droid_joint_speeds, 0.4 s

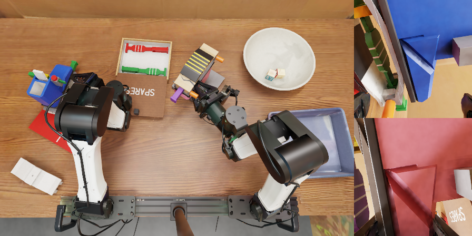R joints 24 112 24 85 -12 99, 376 -42 139, 80 59 -4, -14 12 -98, 44. L joints -7 132 44 85 -75 -82, 402 362 94, 38 92 -3, 18 -4 98, 78. Camera 55 23 816, 30 -1 -95, 0 -100 1

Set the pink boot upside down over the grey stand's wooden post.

[-0.01, -0.03, 0.00, -0.05, 0.03, -0.02, 1.00, -0.05, -0.09, -0.12, 0.00, 0.16, 0.19, 0.19]
